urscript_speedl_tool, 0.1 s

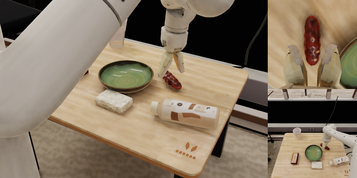R 133 548 942, 0 100 1, -94 0 -35, 69. Camera 595, 0 55 83, 100 0 0

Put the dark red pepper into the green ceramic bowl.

speedl(in_tool([0.002, -0.005, 0.042, 0.00, 0.00, 0.00]), a=5)
rq_move(134)
